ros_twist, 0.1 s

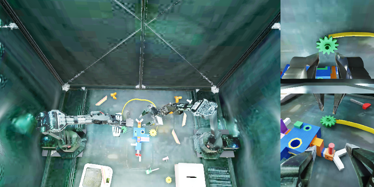R 141 -21 65, -34 88 -34, 93 37 2, 49. L 88 120 63, -1 -34 -94, 100 -3 1, 31. Camera -226 20 1231, 44 -2 -90, 1 -100 2

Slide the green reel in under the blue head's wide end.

right_twist: {linear: {x: 0.000, y: 0.000, z: 0.000}, angular: {x: 0.00, y: 0.00, z: 0.00}}
right_gripper: {position: 0.050}
left_twist: {linear: {x: -0.006, y: 0.003, z: -0.019}, angular: {x: 0.00, y: 0.00, z: 0.00}}
left_gripper: {position: 0.032}
